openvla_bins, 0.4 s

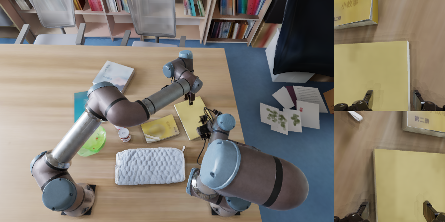R 214 107 1110, -15 20 97, -32 -94 14, 88. L 140 -62 1204, 13 80 58, -32 -52 79, 66. Camera 1037, 2 -50 -86

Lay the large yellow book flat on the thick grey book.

127 127 130 128 128 128 255 128 130 128 128 128 128 191
